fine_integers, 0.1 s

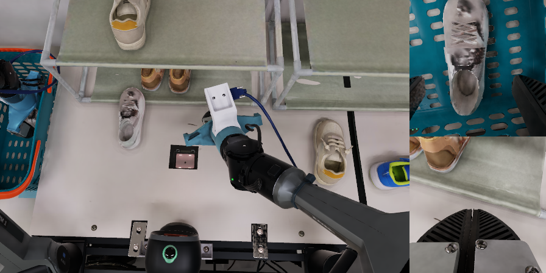R 330 -40 219, 63 20 -75, 31 -95 1, 0. L 377 465 72, 3 17 -99, 98 -17 1, 95. Camera 88 -18 846, 29 0 -96, 3 -100 0
32968,-4047,21921,-28065,-4548,-10642,0,37652,46491,7249,-23216,-19474,-2023,9549

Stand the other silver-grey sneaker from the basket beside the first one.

32963,-4056,21916,-28082,-4537,-10620,0,37294,47092,3741,-23236,-19310,-1980,9253
